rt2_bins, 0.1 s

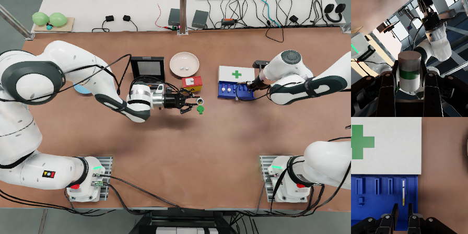R 459 -411 62, 14 -1 -99, -12 -99 -1, 19. L 336 -63 183, -1 -100 0, 82 -1 58, 34. Camera -11 32 940, 33 2 -95, -1 -100 -3

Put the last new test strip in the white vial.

0 128 128 128 128 128 128 198 128 128 128 128 128 128 255
